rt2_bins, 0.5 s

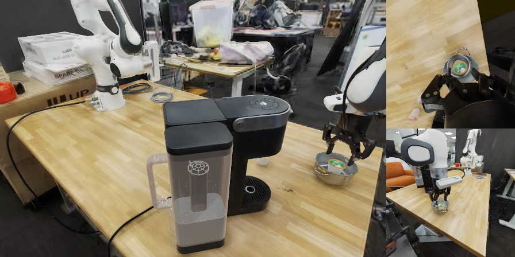R 414 -118 73, 0 0 -100, -99 17 0, 66. Camera 261 594 515, 69 -53 -50, -62 -79 -2

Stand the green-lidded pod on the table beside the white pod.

0 128 128 113 128 126 128 179
